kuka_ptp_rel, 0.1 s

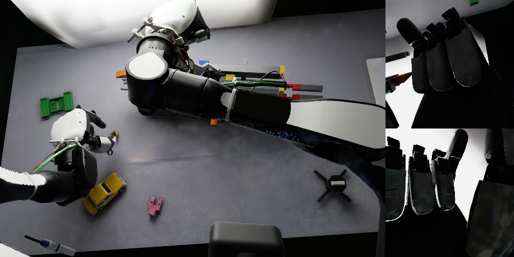R joints 6 -117 88 -65 -81 2, 477 132 242, 5 44 -90, -100 2 -4, 27, tips 48 100 69, 50 48 74, 23 76 8, 36 74 -7, 49 74 -22. L joints 75 -46 48 -71 -62 53, 357 351 52, 49 -58 -65, 77 64 1, 30, tips 27 -107 64, 26 -52 67, 13 -81 2, 28 -79 -10, 44 -78 -23. Camera 142 22 852, 28 12 -95, 7 -99 -11

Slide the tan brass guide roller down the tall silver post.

R: GRIP(33.7)
L: PTP_REL {A1 -0.01, A2 -1.70, A3 1.31, A4 -0.05, A5 -0.38, A6 0.10}
L: GRIP(35.3)
